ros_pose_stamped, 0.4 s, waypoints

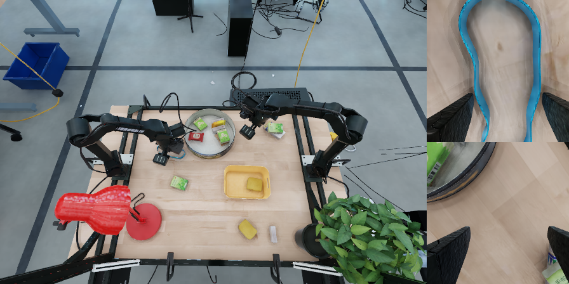R 207 -167 109, 22 15 -96, 79 -61 8, 68. L 106 242 15, 0 1 -100, -96 29 0, 58. Camera -244 8 910, 41 1 -91, 0 -100 -1
right_pose: {position: {x: 0.2069, y: -0.1666, z: 0.1087}, orientation: {x: -0.888, y: -0.440, z: -0.131, w: 0.020}}
right_gripper: {position: 0.0677}
left_pose: {position: {x: 0.1063, y: 0.2425, z: 0.0150}, orientation: {x: -0.595, y: 0.804, z: 0.003, w: 0.001}}
left_gripper: {position: 0.0579}

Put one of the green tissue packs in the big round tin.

right_pose: {position: {x: 0.2276, y: -0.2837, z: 0.1138}, orientation: {x: -0.722, y: -0.687, z: -0.063, w: 0.050}}
right_gripper: {position: 0.0711}
left_pose: {position: {x: 0.1071, y: 0.2419, z: 0.0205}, orientation: {x: -0.595, y: 0.804, z: 0.001, w: 0.000}}
left_gripper: {position: 0.0000}
